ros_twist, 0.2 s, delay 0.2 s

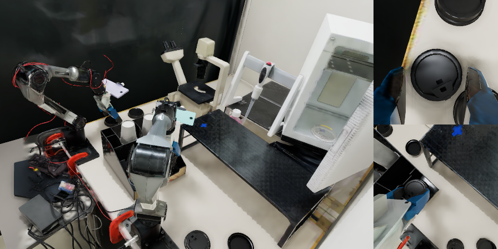R 226 -85 123, 36 27 -89, 60 -80 0, 74. L 214 347 25, 40 12 -91, 28 -96 -1, 92. Camera -299 -654 847, 59 54 -60, 74 -67 12

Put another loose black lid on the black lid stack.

right_twist: {linear: {x: 0.001, y: 0.000, z: -0.027}, angular: {x: -0.06, y: 0.07, z: 0.00}}
right_gripper: {position: 0.069}
left_twist: {linear: {x: -0.001, y: 0.003, z: 0.001}, angular: {x: 0.02, y: 0.03, z: 0.00}}
left_gripper: {position: 0.077}
